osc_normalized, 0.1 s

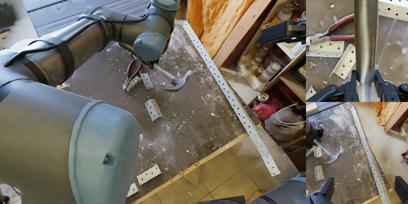R 369 -347 439, 49 -1 -87, -2 -100 -1, 87. L 586 -119 88, 6 5 -100, 72 -69 0, 28. Camera 91 -13 779, 43 -11 -90, -13 -99 6

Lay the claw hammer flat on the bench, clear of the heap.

[0.000, 0.000, 0.000, 0.000, 0.000, 0.000, -1.00, 0.025, -0.085, 0.001, -0.011, 0.010, -0.101, 1.00]
